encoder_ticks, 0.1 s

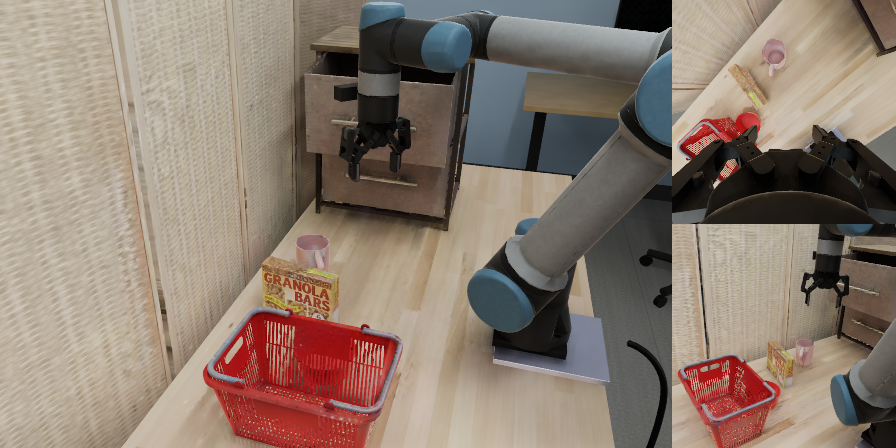R joints -203 -117 117 -89 -89 17, 329 11 325, 0 2 -100, -65 -76 -2, 85. Camera 95 1011 752, 26 -85 -46, -95 -30 0
-262,722,3374,1031,1038,2246,85

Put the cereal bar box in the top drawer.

-256,728,3377,1023,1037,2242,60
